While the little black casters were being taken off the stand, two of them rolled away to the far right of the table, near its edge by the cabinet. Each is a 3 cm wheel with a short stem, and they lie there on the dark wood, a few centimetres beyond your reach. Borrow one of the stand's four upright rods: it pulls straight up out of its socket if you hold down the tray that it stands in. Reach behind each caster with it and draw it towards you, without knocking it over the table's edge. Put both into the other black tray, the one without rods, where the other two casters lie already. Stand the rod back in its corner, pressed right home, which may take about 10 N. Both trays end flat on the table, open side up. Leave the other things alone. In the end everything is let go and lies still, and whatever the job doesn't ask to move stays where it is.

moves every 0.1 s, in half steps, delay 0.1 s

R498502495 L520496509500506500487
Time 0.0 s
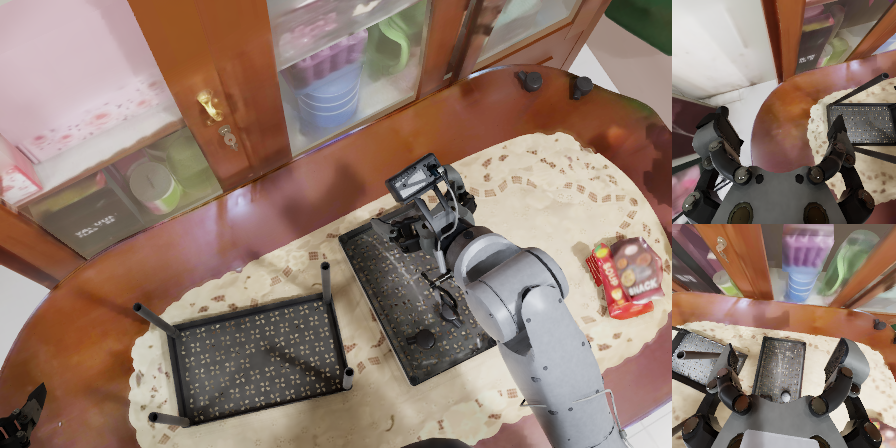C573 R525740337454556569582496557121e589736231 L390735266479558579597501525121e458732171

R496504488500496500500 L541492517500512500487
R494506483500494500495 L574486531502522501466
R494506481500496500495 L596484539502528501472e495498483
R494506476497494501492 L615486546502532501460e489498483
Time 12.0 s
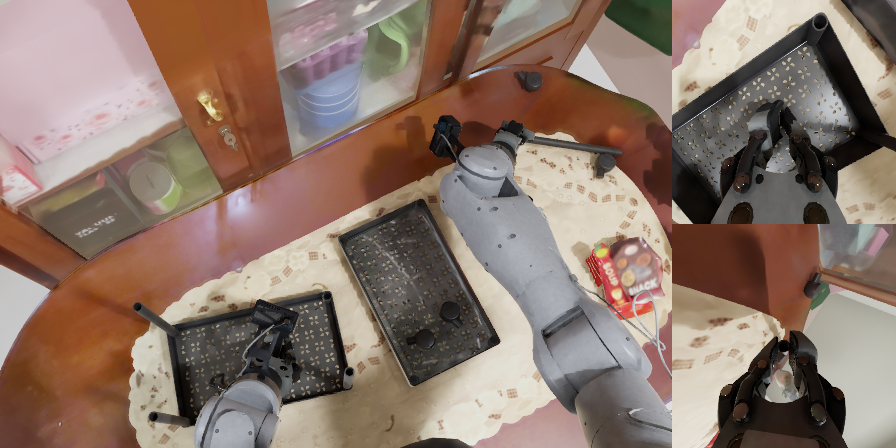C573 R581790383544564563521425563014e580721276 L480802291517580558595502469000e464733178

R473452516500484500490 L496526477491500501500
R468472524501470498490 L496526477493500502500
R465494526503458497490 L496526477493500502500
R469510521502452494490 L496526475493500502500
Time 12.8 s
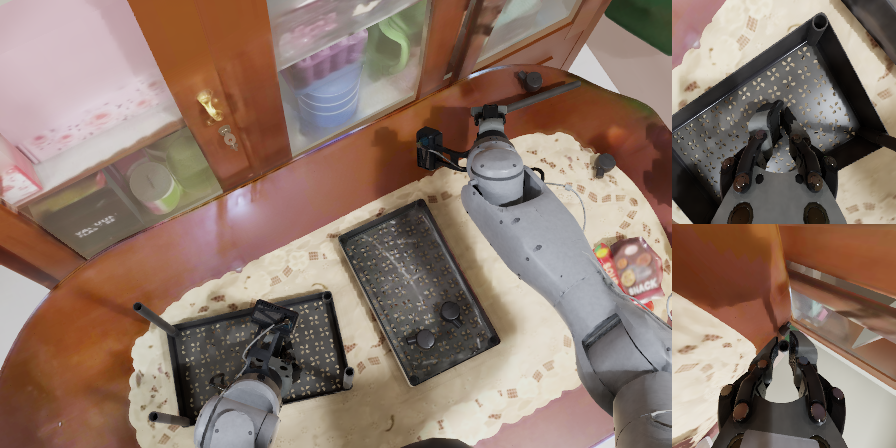C573 R566785391507562578485423562014e593720275 L480802291517580558595502469000e464733178

R473506528502454494490 L496526475491500501500
R481504523504464495490 L496526475491500501500
R485502518503472497490 L496526477491500501500
R494500511501486498490 L496526477491500501500
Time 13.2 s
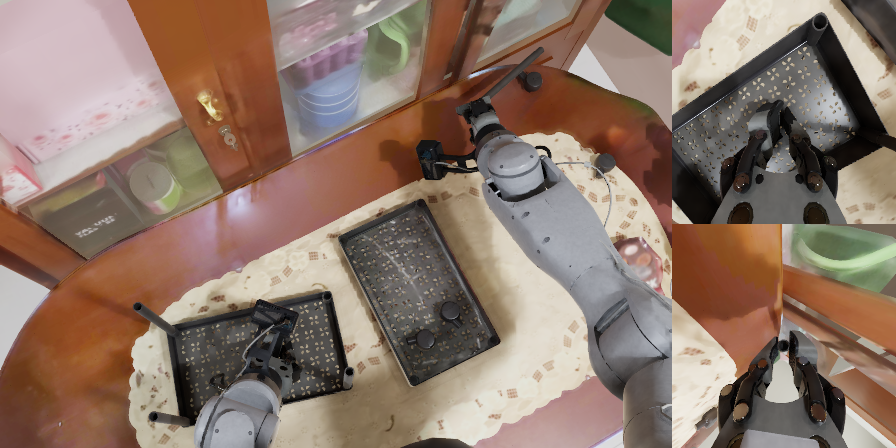C573 R559787395484561578465423553014e595715278 L480802291517580558595502469000e464733178

R502498505 L496526475493500502500
L496526475493500502500
L496526475493500502500
L496526477491500501500
L496526477491500501500
L496526475493498502500
L496526475493500502500
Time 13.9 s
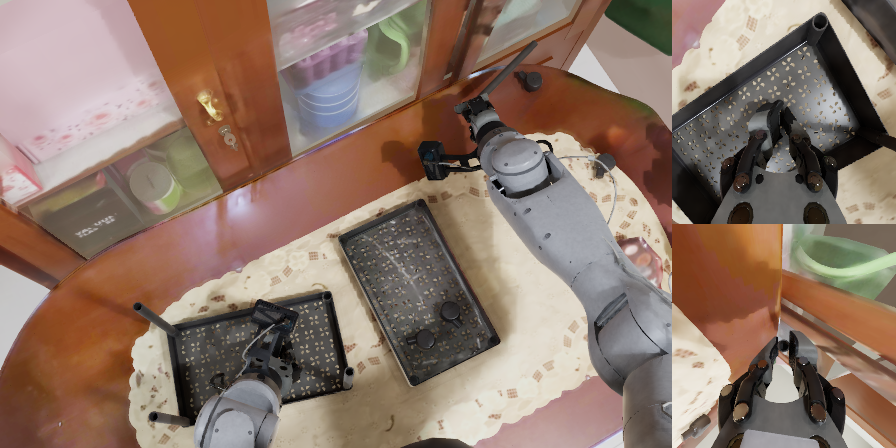C573 R559787396481561577462423552014e594714280 L480802291517580558595502469000e464733178

L496526475493500502500
L496526475491500501500
L496526475491500501500
R499516502499498497490 L496526475491500501500
R497532503497498497490 L496526475491500501500
R496542501497502497490 L496526475491500501500
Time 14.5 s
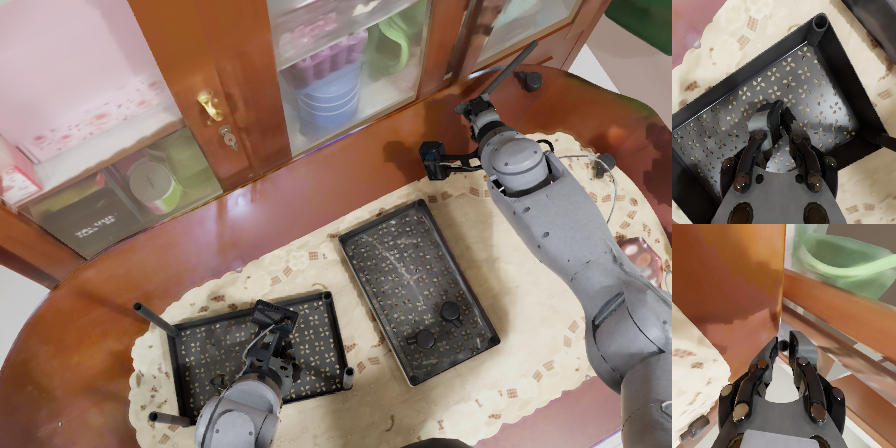C573 R559789397482562577461424552014e592714280 L480802291517580558595502469000e464733178

R494542500497504497490 L496526475491500501500
R498528499500512500490 L496526475491500501500
R499510502502518505490 L496526475491500501500
R497502501504526508490 L496526475491500501500
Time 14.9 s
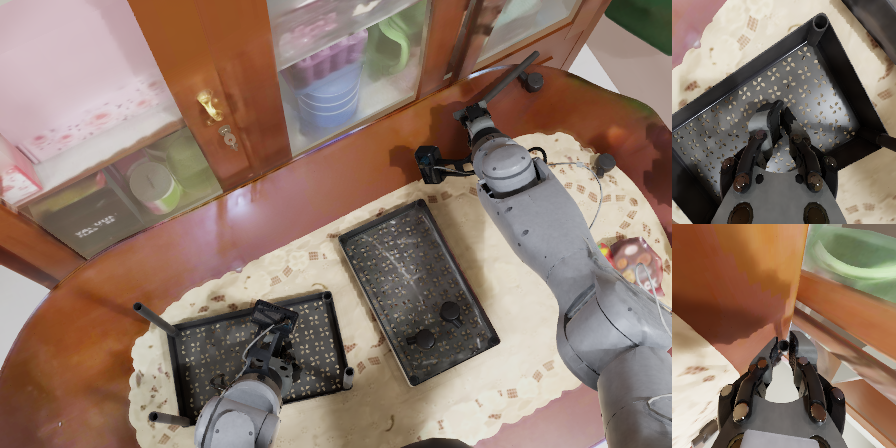C573 R560795397488562577463425555014e584715282 L480802291517580558595502469000e464733178

R497500501504534508490 L496526475491500501500
R488498493503538510490 L496526475491500501500
R484494490503542510490 L496526475491500501500
R480492484502542511490 L496526475491500501500
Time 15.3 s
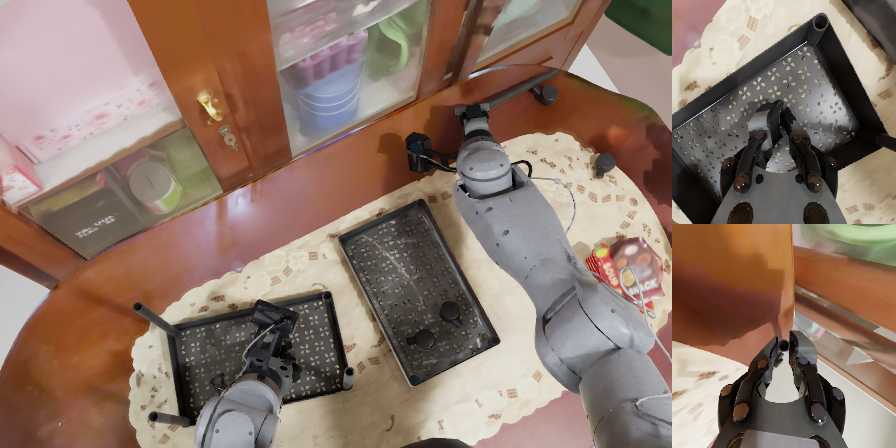C573 R562795397506560580482422560014e577716281 L480802291517580558595502469000e464733178

R480490478500542511490 L496526475493500502500
R489492472497540508490 L496526475493500502500
R493496472495536507490 L496526475491500501500
R501500468494530504490 L496526475491500501500
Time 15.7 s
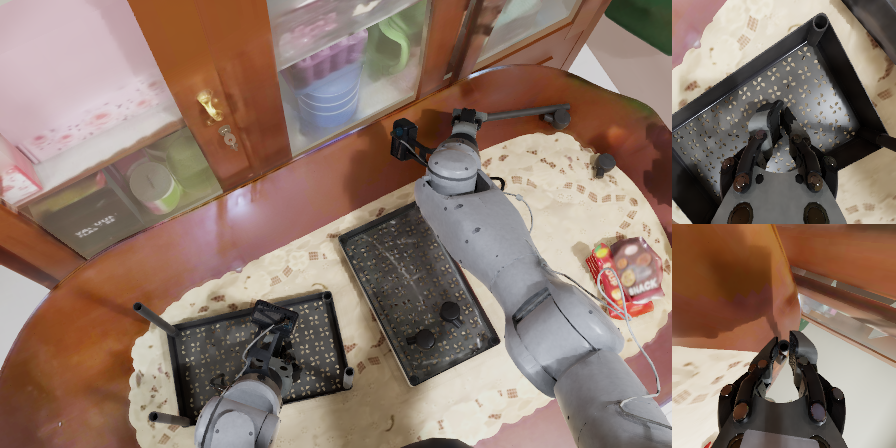C573 R561793392527561574504422562014e569716281 L480802291517580558595502469000e464733178

R505500463493528502490 L496526475491500501500
R499488474493520502490 L496526477491500501500
R493476485495514502490 L496526477491500501500
R477444498497506508490 L496526475493500502500
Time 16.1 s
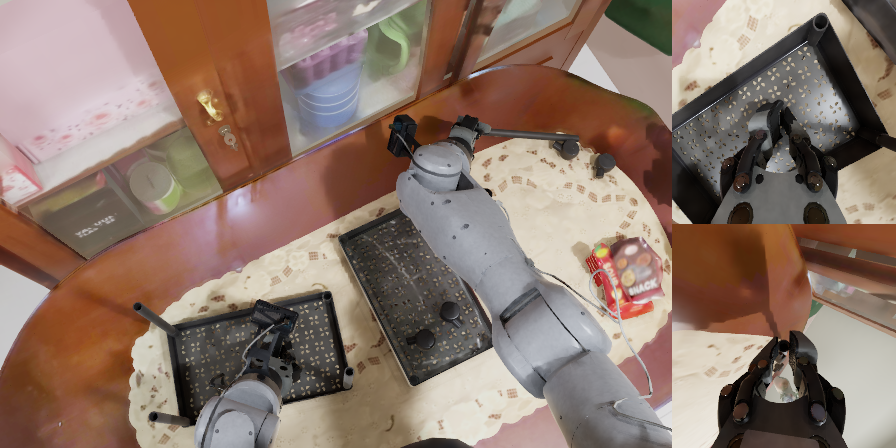C573 R562791386540564565516425564014e566716280 L480802291517580558595502469000e464733178

R463424502496500511490 L496526475493500502500
R441406491496498528490 L496526477493500502500
R426404475491500543490 L496526477491500501500
R422404463490500550490 L496526475491500501500
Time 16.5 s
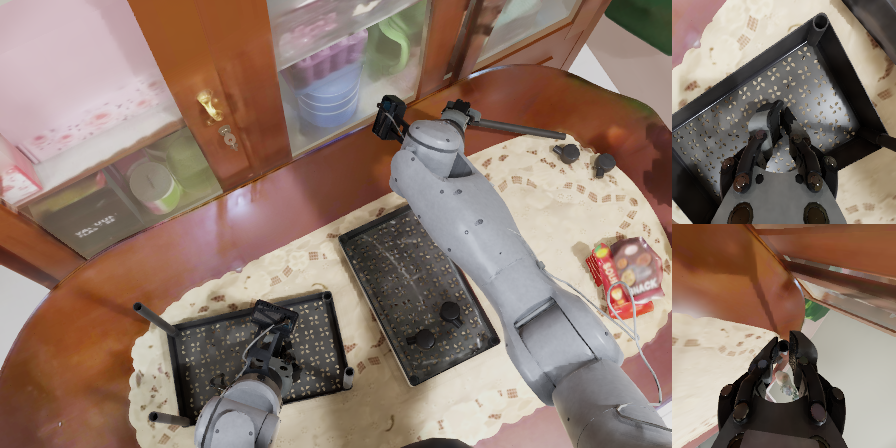C573 R553775384531573561527432568014e570719278 L480802291517580558595502469000e464733178

R422406457490498550490 L496526475491500501500
R421418448488498551490 L496526477493500502500
R422422444488500551490 L496526477493500502500
R427432437488500551490 L496526475493500502500
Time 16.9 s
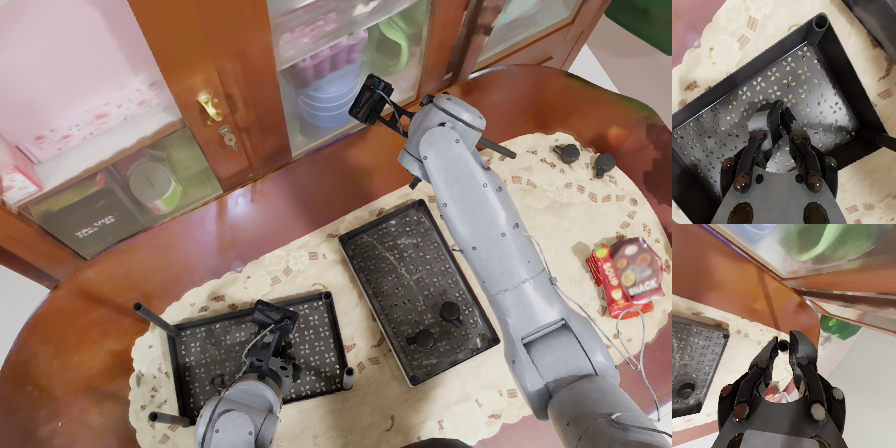C573 R537757375502584554548452574014e570723273 L480802291517580558595502469000e464733178

R429440432487498553490 L496526475491500501500
R434454425485498552490 L496526475491500501500
R436460419486500550490 L496526477491500501500
R462476416488498540490 L496526477493500502500
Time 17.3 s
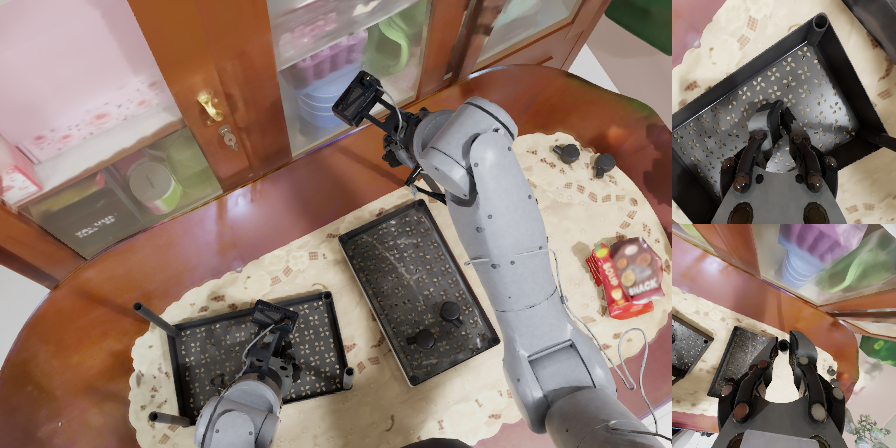C573 R520744360467583544561483578014e571726269 L480802291517580558595502469000e464733178

R454484409488498545490e550528450 L496526475493500502500
R451496401487498548490e552532434 L496526475493500502500
R458508398485498546490 L496526475491500501500
R459522402486500539490 L496526475491500501500
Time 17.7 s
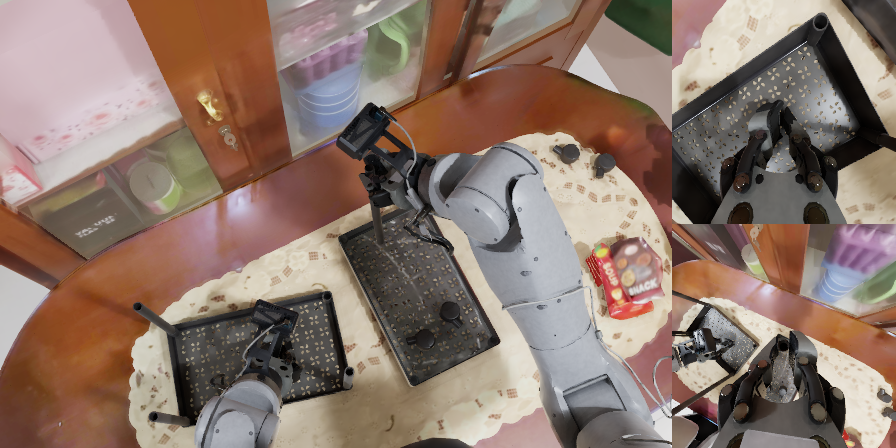C573 R509740341440571537560510579014e583731259 L480802291517580558595502469000e464733178

R455530407487500536490e528524412 L496526475491500501500
R460532434490500522490e528510446 L496526475491500501500
R473536463494500504490 L496526475491500501500
R486518486 L496526475493500502500
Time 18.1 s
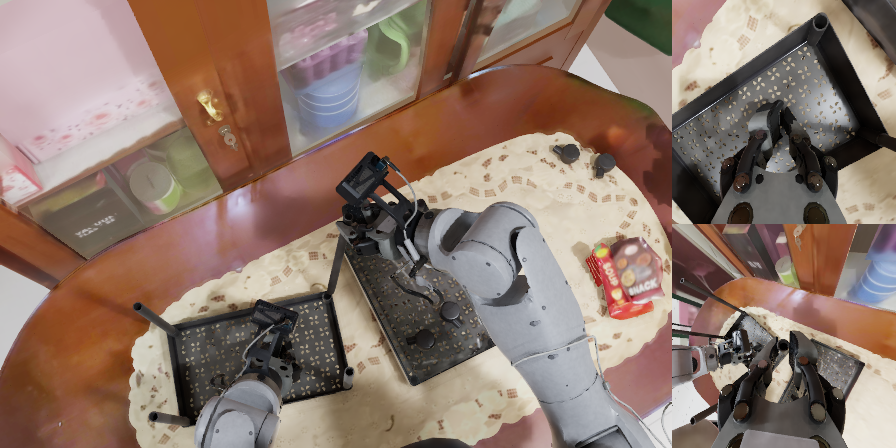C573 R501744326426559532556527578014e586735245 L480802291517580558595502469000e464733178

R494508494 L496526475493500502500
L496526475491500501500
L496526477491500501500
L496526477491500501500
L496526475493500502500
L496526475493500502500
L496526477493500502500
L496526477491500501500
L496526475491500501500
R500506500503498499490 L496526475493500502500
R500512500 L496526477493500502500
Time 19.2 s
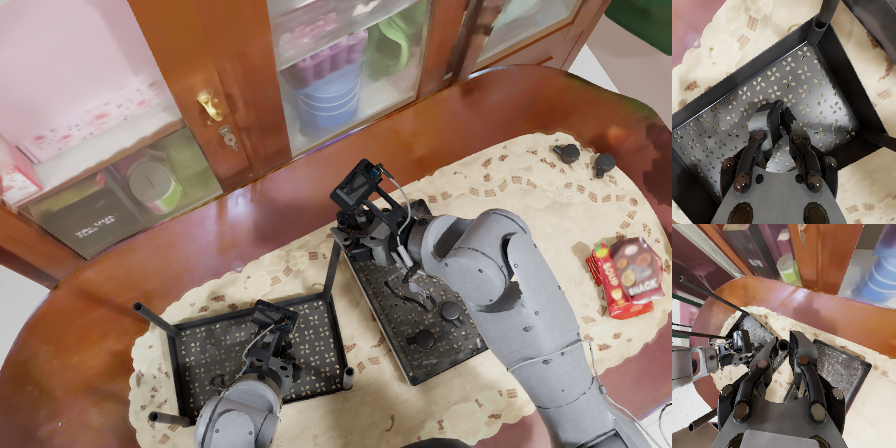C573 R499746325426559532556528578014e586735244 L480802291517580558595502469000e464733178

R502516501 L496526477491500501500
R502516501 L496526475491500501500
R502514501 L496526475493500502500
R501512498 L496526477493500502500
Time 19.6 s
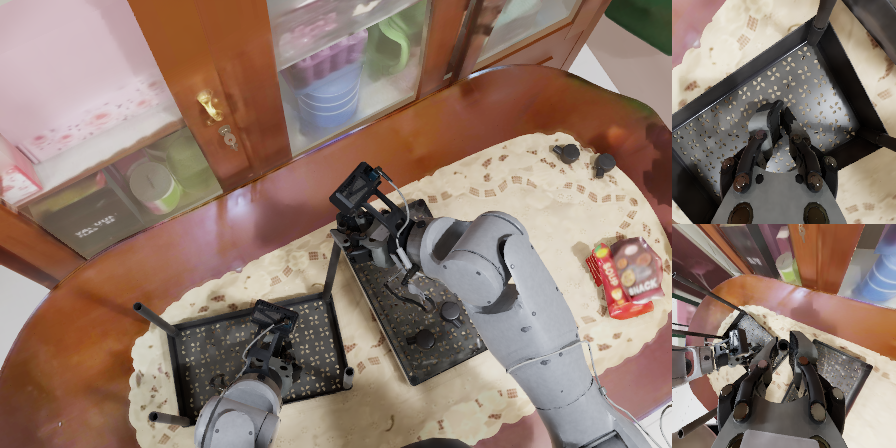C573 R499749325426559532556527578014e587736243 L480802291517580558595502469000e464733178

R502508501 L496526477493500502500
R502508501e512496507 L496526475491500501500
R503504503e512496509 L496526475491500501500
R504504506 L496526477491500501500
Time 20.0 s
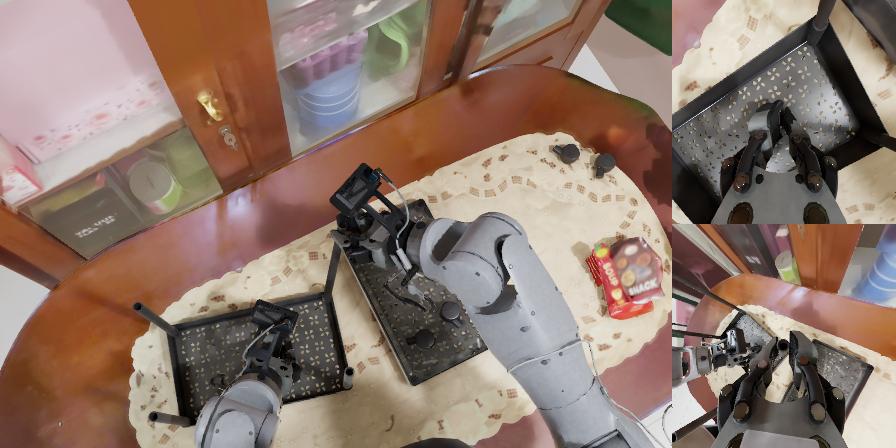C573 R499750326426559532556527579014e588735243 L480802291517580558595502469000e464733178

R497498490508500495490 L496526477493500502500
R492492476516500491490 L496526475493500502500
R484490462520500492490 L496526475493500502500
R483492458522500493490 L496526475491500501500
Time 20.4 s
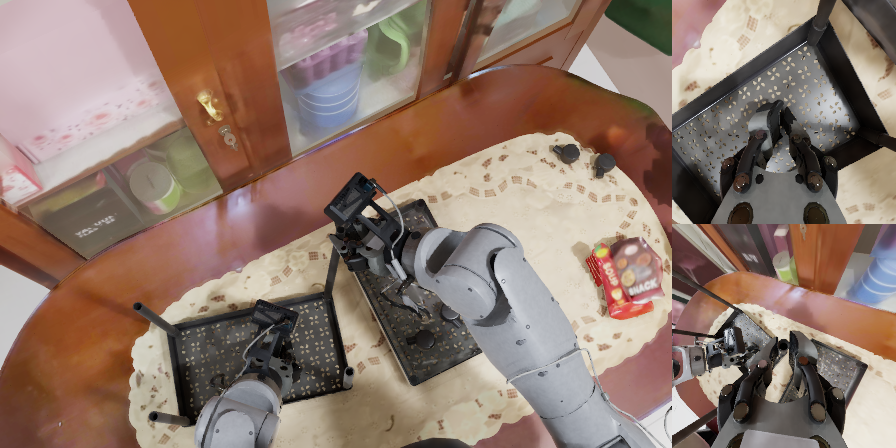C573 R499750323429560537557518580014e589735241 L480802291517580558595502469000e464733178

R482494455522498493490 L496526475491500501500
R482496457520498492490 L496526475491500501500
R484498462515498493490 L496526475491500501500
R486500467513498494490 L496526475491500501500
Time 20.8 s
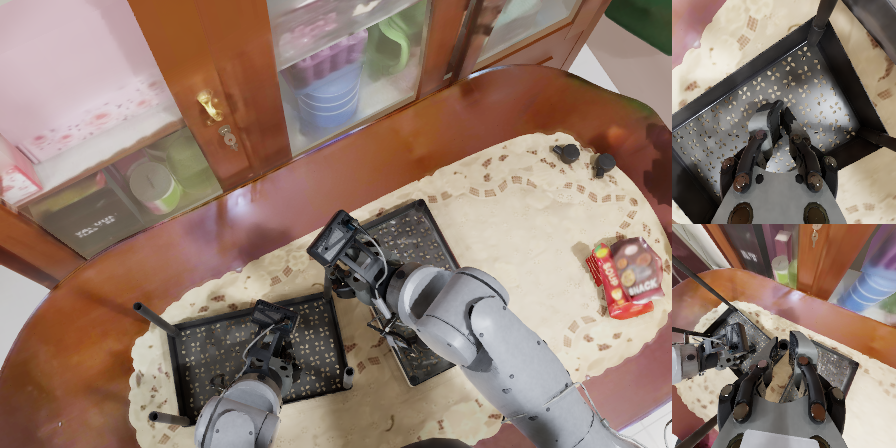C573 R496749316433557546558502581014e592736235 L480802291517580558595502469000e464733178

R492500480507498498490 L496526475493500502500
R495500490 L496526475493500502500
L496526475491500501500
L496526475491500501500
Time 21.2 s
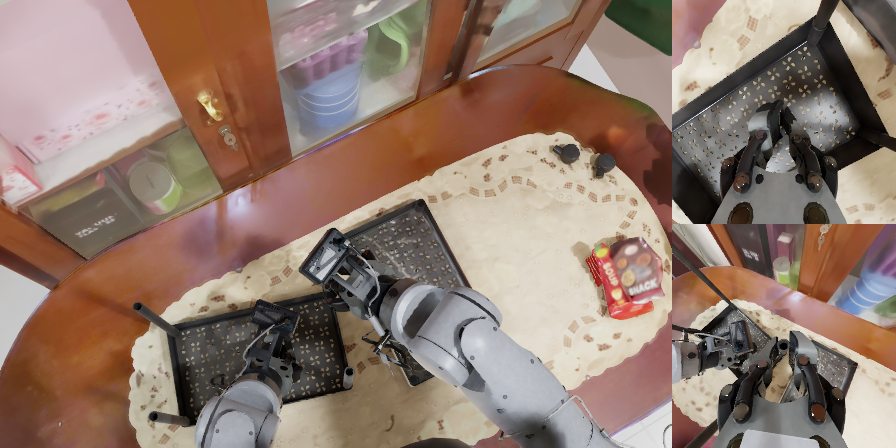C573 R494749313433556549558498582014e593736232 L480802291517580558595502469000e464733178

L496526475491500501500
L496526477491500501500
L496526477491500501500
L496526475493500502500
R500506500 L496526475493500502500
R500512500 L496526477493500502500
R503516499499500497490 L496526477491500501500
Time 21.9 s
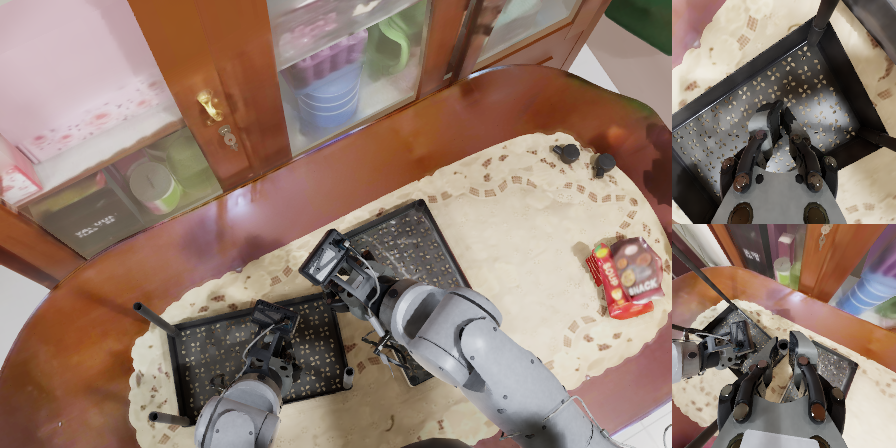C573 R494749313433556548557498582014e593736232 L480802291517580558595502469000e464733178

R505518498 L496526475491500501500
R506520496498500495490 L496526475493500502500
R508520496498500495490 L496526477493500502500
R508520496498500495490 L496526477493500502500
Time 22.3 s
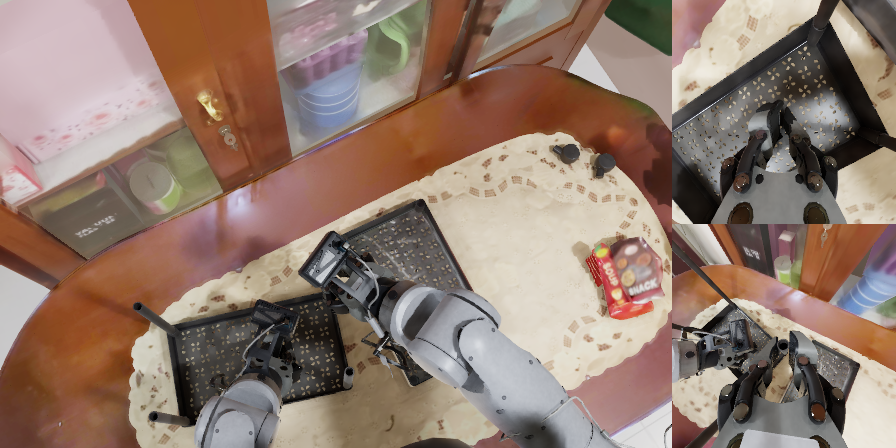C573 R494750313433556548557498582014e593736232 L480802291517580558595502469000e464733178

R508524495496502494490 L496526475491500501500
R510528495496502494490 L496526475491500501500
R511530493494500494490 L496526477493500502500
R511530493494500494490 L496526477493500502500
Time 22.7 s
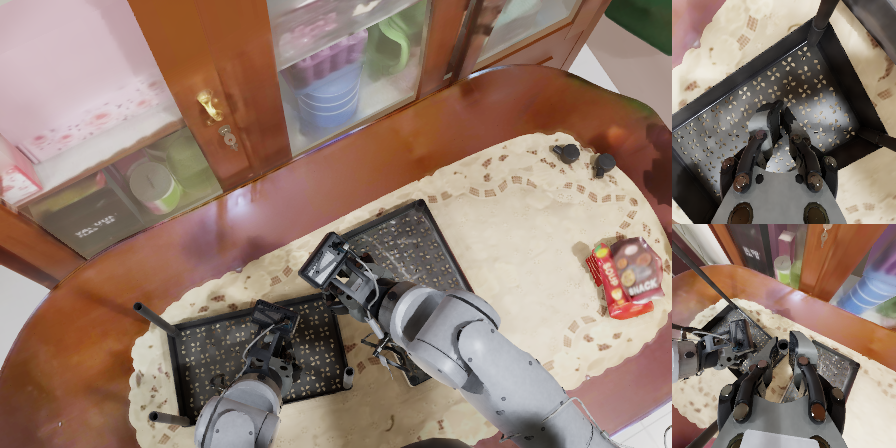C573 R494750312433556548557498582014e593736232 L480802291517580558595502469000e464733178

R511530493495500492490 L496526475491500501500
R511530493495502492490 L496526475491500501500
R511530493495502492490 L496526477493500502500
R500500500500500500490 L496526477493500502500
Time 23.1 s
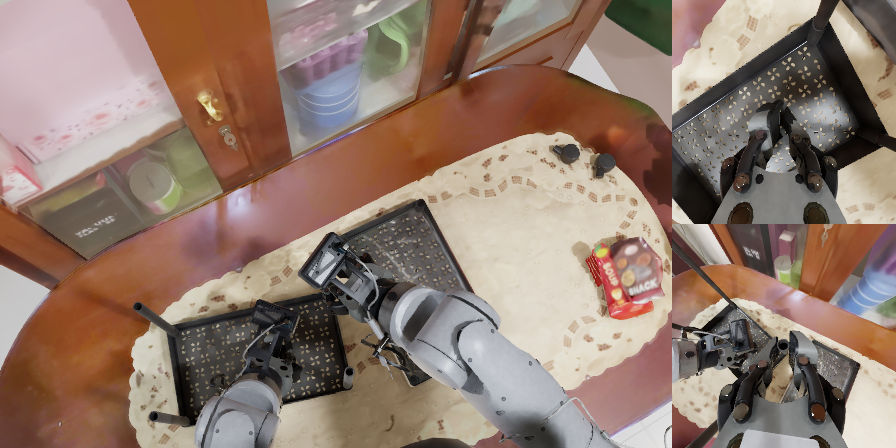C573 R494750312433556548557498582014e593735232 L480802291517580558595502469000e464733178

L496526475491500501500
L496526475491500501500
R502504501 L496526477493500502500
R502504501500500500538 L496526477493500502500
R502504501500500500538 L496526475491500501500
R502502501500502500530 L496526475491500501500
R501498503500502500510 L496526477493500502500
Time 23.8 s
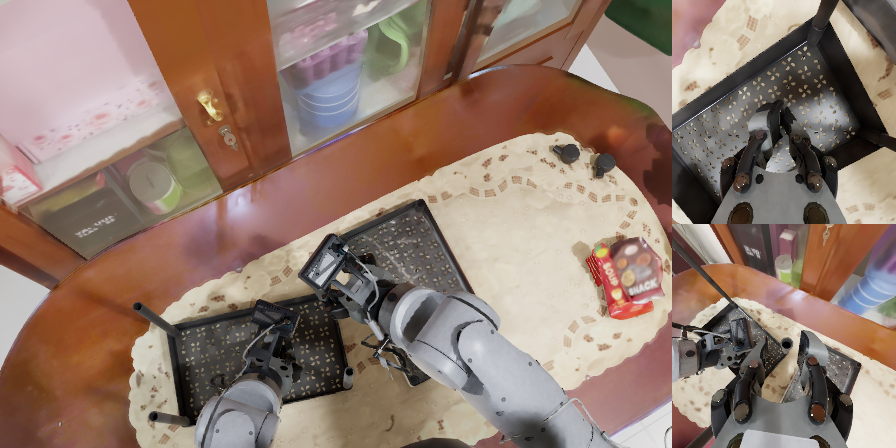C573 R494751312433556548557498582040e593735231 L480802291517580558595502469000e464733178

L496526477493500502500
R499496502 L496526475491500501500
R499496504 L496526475491500501500
R501496504 L496526477493500502500
R515494493 L496512477493500502500
R530492481 L496500477491500501500
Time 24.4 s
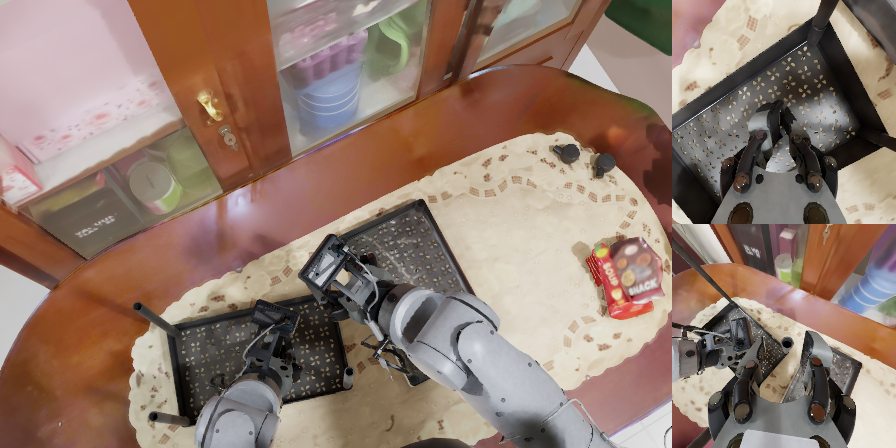C573 R494751311433556548557498582050e594735230 L480802290517580558595502469000e464733178

R556496476501502498509 L499464485494500500500
R575498476499504497509 L500430500
R591512501495512496508 L497400514504502499500
R599522527493518495500 L492386516507504498500
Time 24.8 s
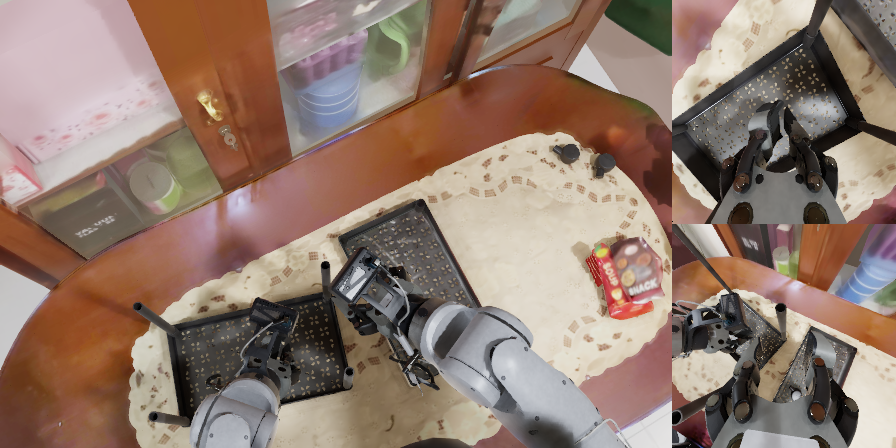C573 R506751307434558549559499581059e602732224 L479792289517582555595502469000e465733176

R605532557492524493500 L482374519512506496500
R607536575490526492500 L470372519514506497500
R610542583490528492500 L455376513517504495500
R610538585490528492500 L448378509517502495500
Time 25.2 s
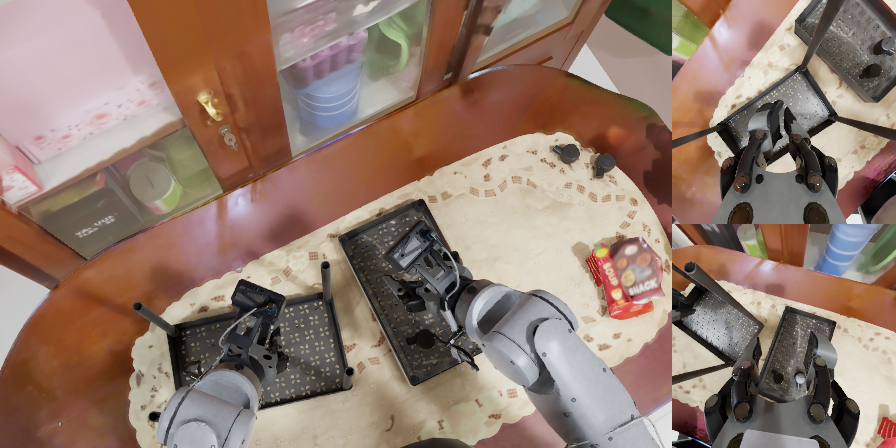C573 R526758318445564554571502570061e608730222 L476767292522577560593501464000e462733177

R608538584490528492500 L429388502517498495500
R609536586490528492500 L422390499519496494500
R608536584489528494505 L408404490518492496514
R607534586489528494505 L403412486518488498507
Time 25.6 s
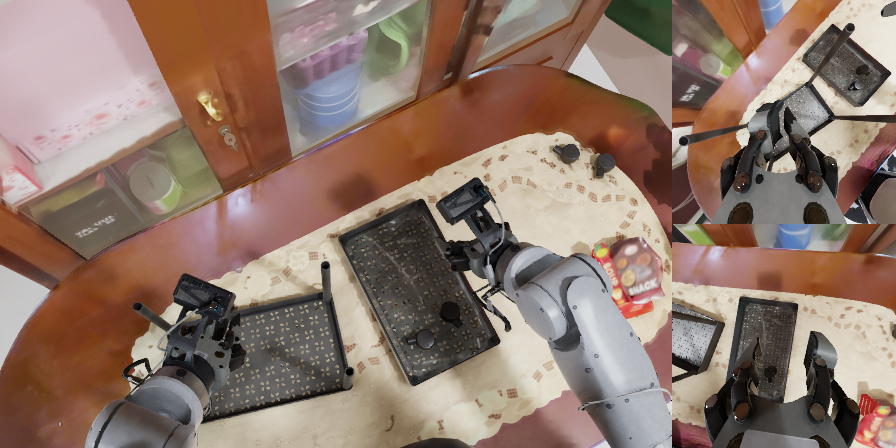C573 R548767333459571557583504555062e608730228 L463743292525567570594501465001e457732177

R608534584490528492500 L390442475513482498516
R608534584490528492500 L383462466511478500511e457488455
R606534583489528494500 L377486453507474498528e460488441
R607534586489528494500 L372496447504472499521
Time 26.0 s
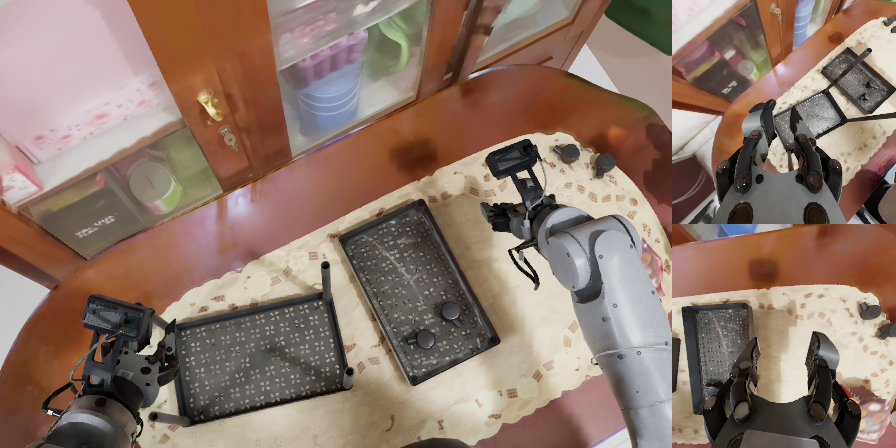C573 R569776349474578557592504538066e608730238 L441731287517559579598502478021e450731171

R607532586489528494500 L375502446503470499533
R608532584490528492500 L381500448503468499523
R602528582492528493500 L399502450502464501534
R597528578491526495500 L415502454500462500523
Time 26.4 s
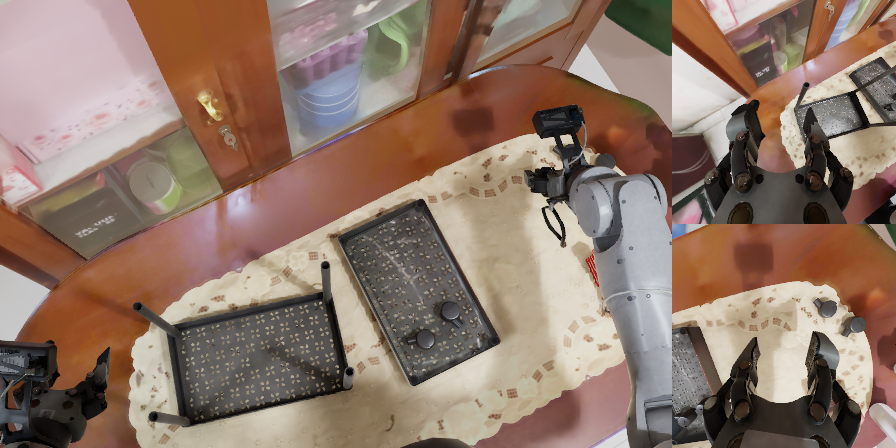C573 R591784365488584554598501520066e606727253 L417730277499556583600502501061e449729163

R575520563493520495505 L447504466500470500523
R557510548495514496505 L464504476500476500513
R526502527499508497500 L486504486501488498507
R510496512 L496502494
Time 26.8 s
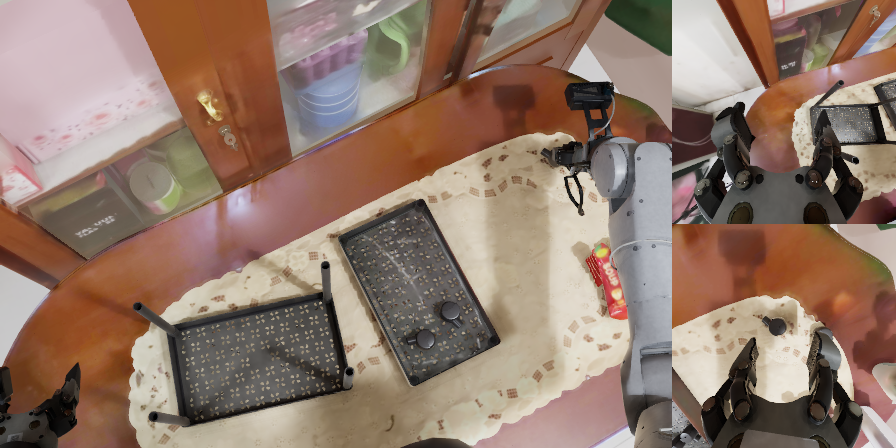C573 R605789375497586550600499507070e603722266 L406730272482556581598502521088e453730160

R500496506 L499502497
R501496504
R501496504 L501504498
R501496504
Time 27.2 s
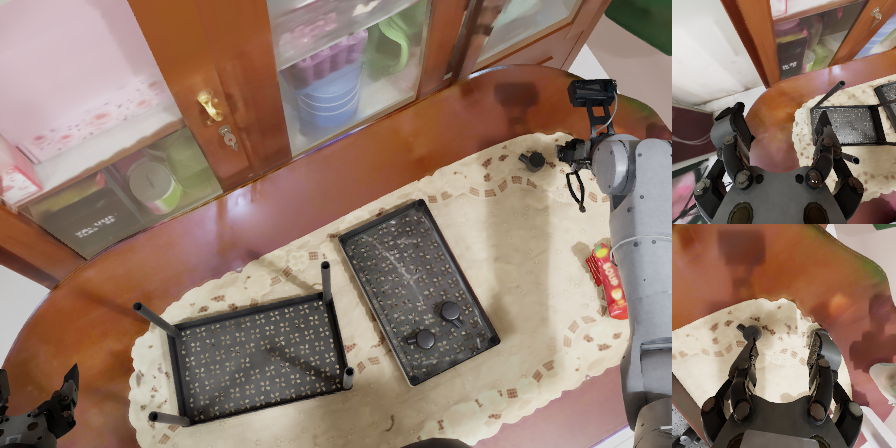C573 R605789376498586550600499506070e603721267 L406730271481555581598502521089e454730160

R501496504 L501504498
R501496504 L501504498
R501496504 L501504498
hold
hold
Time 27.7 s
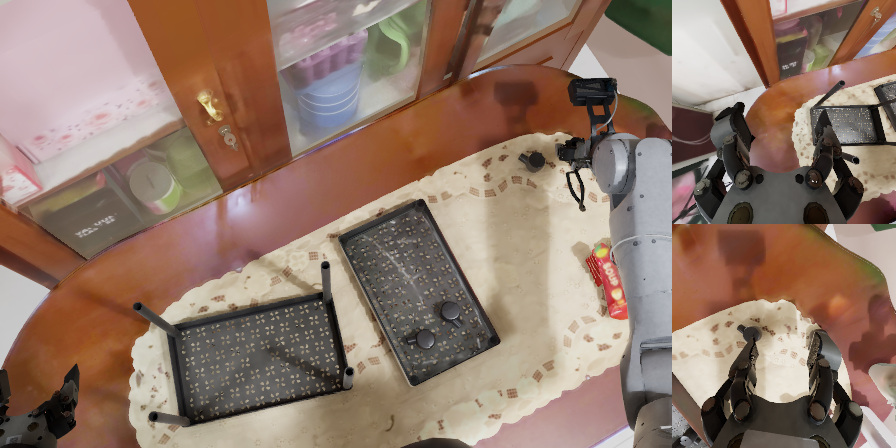C573 R605789376498586550600499506070e603721267 L406730271481555581598502521089e454730160

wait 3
R482502498497496501500
R463502495494492500500
R439506493489486500500
R424506494489484500500
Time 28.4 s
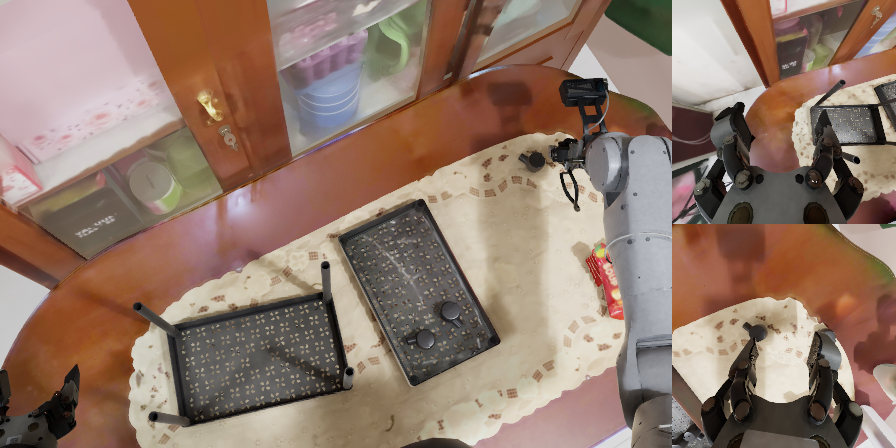C573 R601789375496588547600499510070e602721268 L406730271482556581598502521089e454730159

R437524498492488499500
R453540500496492501500
R475548499497496501495
R489548500497498501495
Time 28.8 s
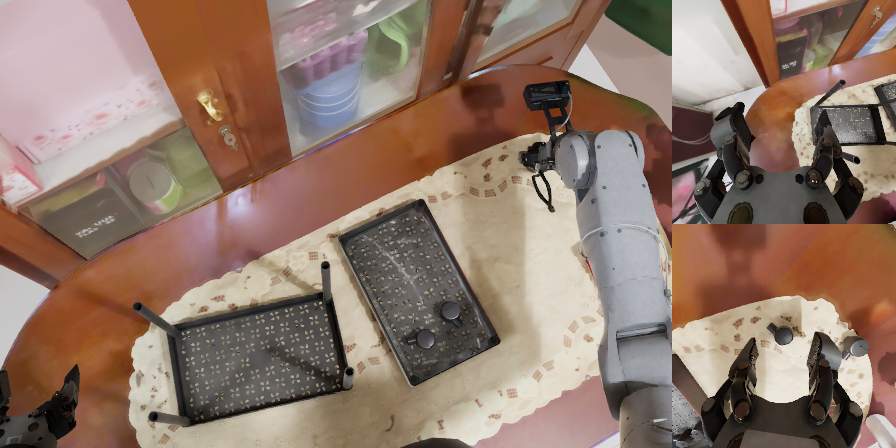C573 R590795375493590543599499517069e597721271 L406731271481556581598502521089e454730159

R496536499498500499494
R498524499
R498514499500500500460
R498508499499500502460
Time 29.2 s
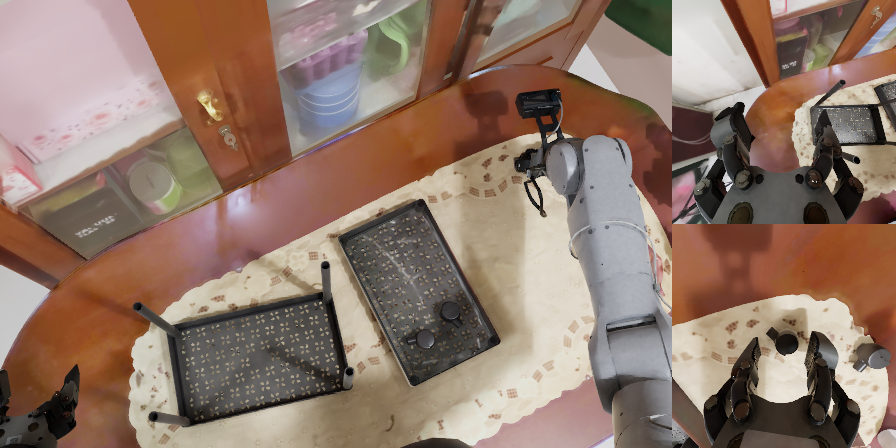C573 R589801375494590543599499517057e594720273 L406731271481556581598502521089e454730159

R498504499499498502460
R498500499500498500469
R500500500500500500469
R501502498500500500469
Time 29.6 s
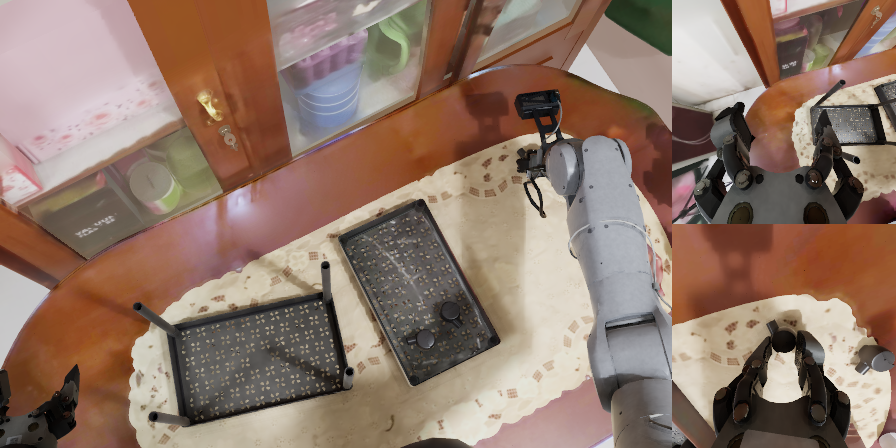C573 R589802375493590543598499518032e594720274 L406731271481556581598502521089e454730159

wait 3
R497480497
R493460495
R482436491
R475424482
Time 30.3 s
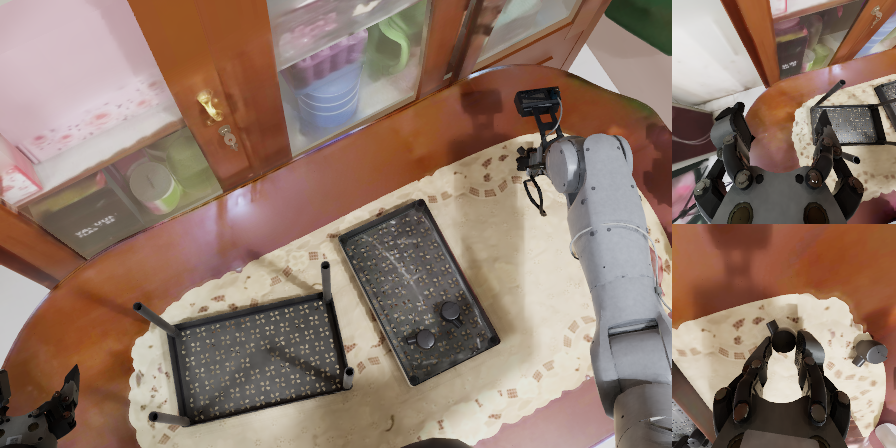C573 R588797374493591542598500517032e595721271 L406731271481556581598502521089e454730159

R445440465
R424460451
R397486433500494500490
R386496427500494500490
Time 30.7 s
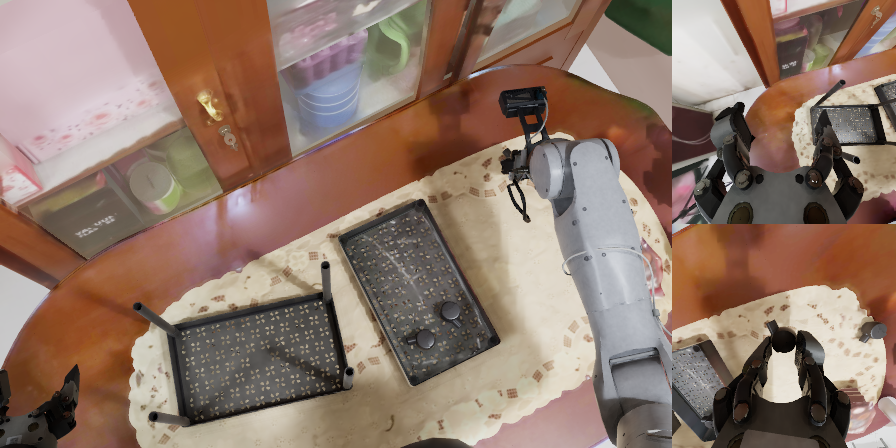C573 R579786368494590543599499516032e597725264 L406731271481556581598502521089e454730159

R380502420497494501490
R380502420499494502490
R381502423
R382504421499494502490
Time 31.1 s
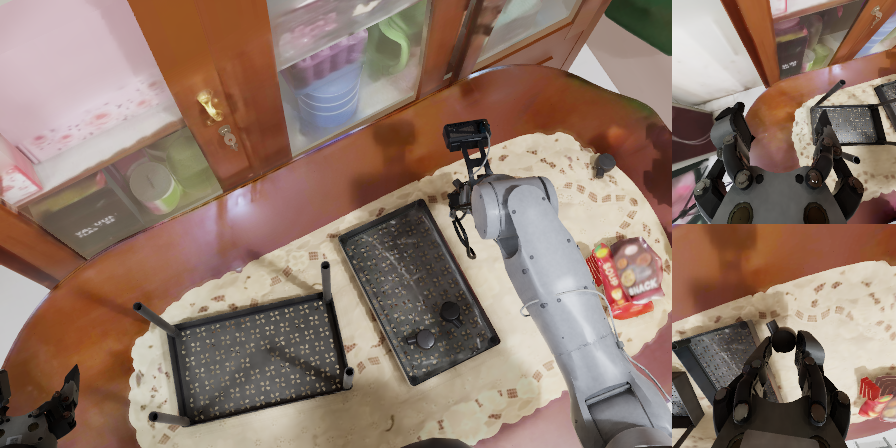C573 R553785352493590543598499519032e591732254 L406731271481556581598502521089e454730159

R392514429499494502490
R404522435
R432526454
R452526468
